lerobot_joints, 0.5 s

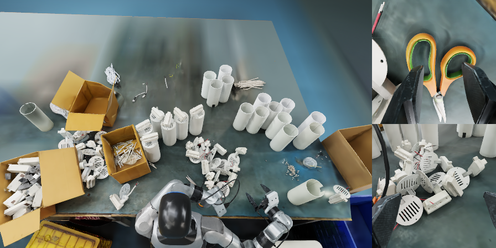R joints 29 -53 -76 -2 43 40 84, 167 -357 181, 84 46 -29, 46 -88 -6, 82. L joints -127 -19 -87 20 -38 50 -69, 142 -154 43, 4 6 -100, -58 81 3, 35. Camera -82 -12 1123, 54 -1 -84, 2 -100 3
{"right_j1.pos": 28.6, "right_j2.pos": -53.3, "right_j3.pos": -76.1, "right_j4.pos": -2.0, "right_j5.pos": 42.6, "right_j6.pos": 40.2, "right_j7.pos": 84.3, "right_grip.pos": 100, "left_j1.pos": -127.5, "left_j2.pos": -18.6, "left_j3.pos": -86.8, "left_j4.pos": 19.8, "left_j5.pos": -38.4, "left_j6.pos": 50.3, "left_j7.pos": -69.4, "left_grip.pos": 43}

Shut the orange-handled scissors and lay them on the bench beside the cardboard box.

{"right_j1.pos": 28.6, "right_j2.pos": -53.3, "right_j3.pos": -76.1, "right_j4.pos": -2.0, "right_j5.pos": 42.6, "right_j6.pos": 40.2, "right_j7.pos": 84.3, "right_grip.pos": 100, "left_j1.pos": -127.3, "left_j2.pos": -18.6, "left_j3.pos": -87.6, "left_j4.pos": 20.2, "left_j5.pos": -37.6, "left_j6.pos": 50.4, "left_j7.pos": -69.2, "left_grip.pos": 43}
